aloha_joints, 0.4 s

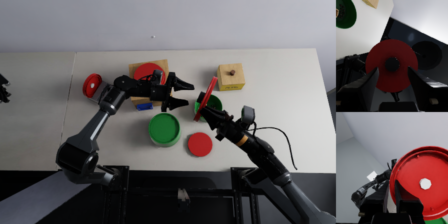R joints 28 48 -27 -43 -39 89, 203 -82 409, 56 79 23, 66 -27 -70, 12. L joints -22 93 -73 -81 63 -17, 273 -28 369, 2 -97 -26, 44 -22 87, 65. Camera -1 1 1031, 30 5 -95, 1 -100 -5
[-0.390, 1.621, -1.281, -1.406, 1.098, -0.300, 0.65, 0.493, 0.846, -0.475, -0.748, -0.685, 1.547, 0.12]

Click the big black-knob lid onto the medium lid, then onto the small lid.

[-0.464, 1.644, -1.322, -1.362, 1.028, -0.381, 0.66, 0.493, 0.846, -0.475, -0.748, -0.685, 1.547, 0.00]
